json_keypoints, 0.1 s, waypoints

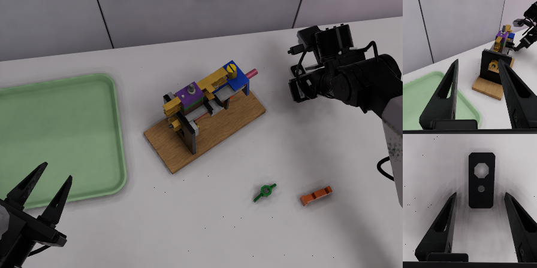R 497 -236 12, 49 10 -87, 22 -98 2, 49. L 282 229 256, 82 -58 0, -58 -82 0, 40. Camera 71 47 912, 36 -5 -93, -14 -99 0
{"right": {"points": [437.6, -247.5, 116.1, 489.0, -202.4, 11.7, 504.1, -269.4, 12.8]}, "left": {"points": [184.6, 298.4, 255.2, 265.1, 204.5, 255.6, 299.7, 253.2, 255.4]}}

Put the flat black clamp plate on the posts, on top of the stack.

{"right": {"points": [438.9, -248.0, 112.7, 494.3, -224.8, 8.1, 499.6, -248.8, 8.5]}, "left": {"points": [184.7, 297.9, 255.3, 265.4, 204.2, 256.1, 299.8, 252.8, 255.7]}}
